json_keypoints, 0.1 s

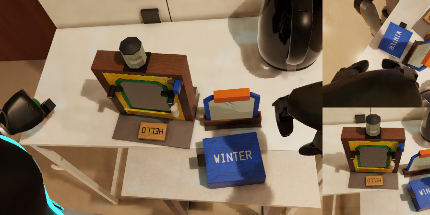R 252 -267 188, -25 25 -93, 74 67 -2, 27, tips -30 66 127, -27 100 122, -56 44 54. L 317 344 46, 56 42 -72, 60 -80 0, 24, tips 7 70 130, 3 100 133, 43 41 59. Camera 22 -196 708, 44 27 -86, 21 -96 -20
{"right": {"points": [282.6, -296.7, 300.3, 235.0, -282.1, 188.7, 269.6, -251.0, 187.7], "thumb": [-30.1, 65.6, 126.9], "index": [-26.6, 99.6, 121.8], "middle": [-56.0, 44.4, 54.1]}, "left": {"points": [250.0, 294.5, 132.3, 329.8, 327.0, 45.9, 303.6, 361.9, 45.9], "thumb": [6.6, 69.8, 130.4], "index": [3.0, 100.0, 133.3], "middle": [43.0, 41.0, 58.7]}}

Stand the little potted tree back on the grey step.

{"right": {"points": [282.6, -296.5, 300.4, 232.3, -284.5, 188.8, 272.2, -248.7, 187.6], "thumb": [-30.0, 66.5, 126.7], "index": [-26.3, 98.8, 121.6], "middle": [-56.0, 44.4, 53.8]}, "left": {"points": [250.7, 293.3, 132.2, 323.7, 334.7, 45.9, 311.9, 350.8, 45.9]}}
